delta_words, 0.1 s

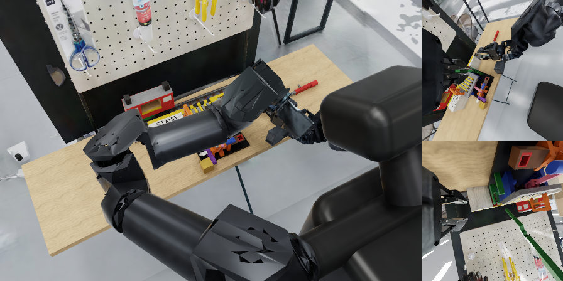R 158 903 788, -70 4 71, 13 -97 18, 37. L 109 743 612, -4 90 44, -69 30 -66, 8. Camera 1080, 0 83 56, 100 0 0

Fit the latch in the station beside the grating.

R down 6 away 37 tipnear 5 tipright 1 L down 1 away 7 tipnear 1 cw 4 tipleft 4 close 8
